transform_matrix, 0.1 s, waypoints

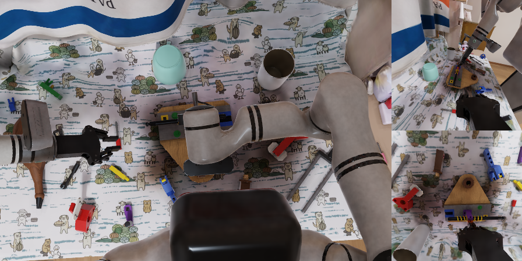R 321 14 104, 31 1 -95, -4 100 0, 5. L 258 211 149, 10 -79 -61, -96 -23 13, 20. Camera 109 28 964, 20 -1 -98, -7 -100 0
right matrix: -0.950 -0.038 0.309 0.321 -0.035 0.999 0.015 0.014 -0.310 0.003 -0.951 0.104; gripper: 0.005
left matrix: 0.243 -0.965 0.101 0.258 -0.571 -0.227 -0.789 0.211 0.784 0.134 -0.606 0.149; gripper: 0.020

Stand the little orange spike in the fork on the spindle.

right matrix: -0.926 -0.047 0.375 0.321 -0.040 0.999 0.027 0.016 -0.376 0.010 -0.927 0.104; gripper: 0.000
left matrix: 0.245 -0.965 0.097 0.259 -0.574 -0.225 -0.787 0.212 0.781 0.137 -0.609 0.148; gripper: 0.019
